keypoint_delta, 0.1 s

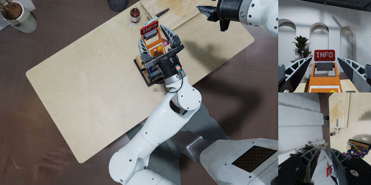R 184 463 360, -50 65 58, 31 75 -58, 24. L 41 523 292, -47 -22 85, 88 -2 48, 76. Camera 903, 0 99 17, 100 0 0

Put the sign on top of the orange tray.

R500500500501503497499497503 L503501493505500502497500497
